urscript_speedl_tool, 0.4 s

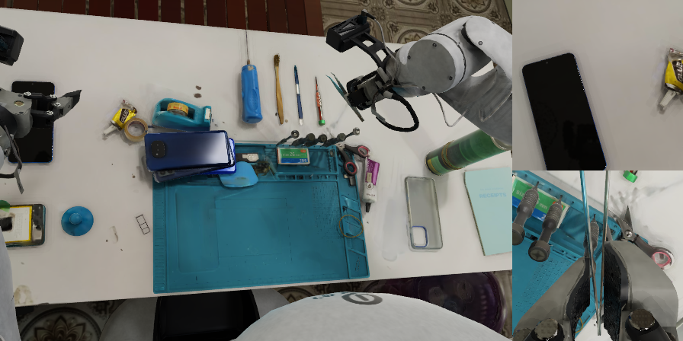R 362 666 344, -12 98 17, 82 0 57, 7. L -168 643 296, 17 57 80, 98 -2 -19, 120. Camera 852, 25 93 27, 97 -26 0

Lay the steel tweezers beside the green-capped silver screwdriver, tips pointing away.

speedl(in_tool([0.016, 0.190, 0.141, -0.19, 0.01, 0.93]), a=5) # right
rq_move(255) # right
speedl(in_tool([0.000, 0.000, 0.000, 0.00, 0.00, 0.00]), a=5) # left
rq_move(0) # left
